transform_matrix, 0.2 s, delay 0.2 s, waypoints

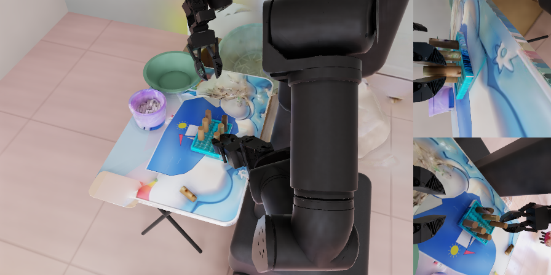R 275 -169 100, -46 57 -68, 78 62 0, 34. L 182 48 62, 65 -54 -53, 63 77 0, 17. Camera 23 671 892, 19 -59 -79, -95 -30 0
right matrix: -0.425 0.781 -0.459 0.275 0.531 0.625 0.572 -0.169 0.733 -0.001 -0.680 0.100; gripper: 0.034
left matrix: -0.413 0.633 0.655 0.182 0.333 0.774 -0.538 0.048 -0.848 -0.004 -0.531 0.062; gripper: 0.017

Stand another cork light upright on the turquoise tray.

right matrix: -0.439 0.774 -0.456 0.274 0.525 0.633 0.569 -0.169 0.729 0.010 -0.684 0.100
left matrix: -0.410 0.634 0.656 0.183 0.332 0.773 -0.540 0.046 -0.850 -0.004 -0.527 0.056; gripper: 0.034
